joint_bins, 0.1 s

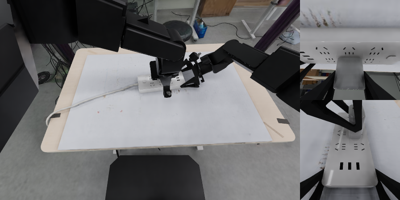R joints -56 29 65 -51 -12 73 -19, 590 -116 21, -12 84 -54, 99 14 0, 84. L joints 86 -1 -112 84 4 -67 -38, 585 -19 65, 54 8 -84, -14 99 0, 47. Torso joints 120. Base. Camera 217 27 469, 50 0 -87, 0 -100 0

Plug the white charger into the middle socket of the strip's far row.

128 128 128 128 128 128 128 165 128 128 128 128 127 128 129 4 128 128 128 128
